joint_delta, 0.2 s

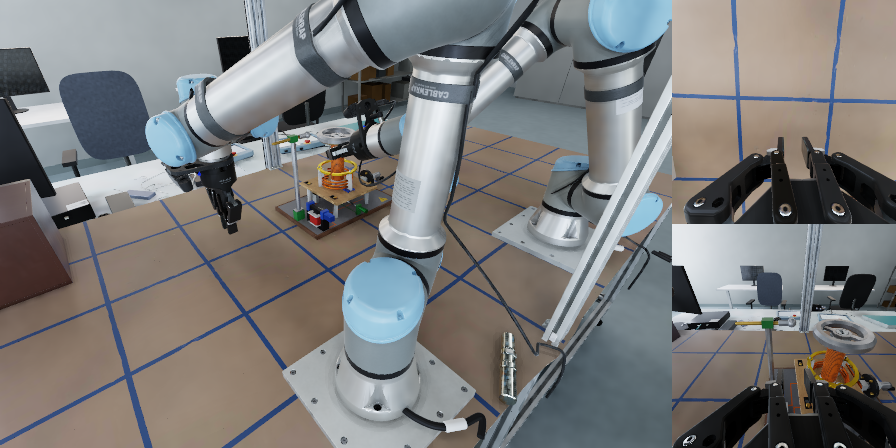R joints 145 -67 112 -189 -139 28, 432 117 265, 91 0 -41, 1 -100 3, 29. L joints -64 -86 -121 -62 90 293, 437 433 158, 0 0 -100, 100 4 0, 27. Camera -235 641 579, 66 -52 -54, -63 -78 -1

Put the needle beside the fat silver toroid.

R500486507555517553499 L500500500500500500501
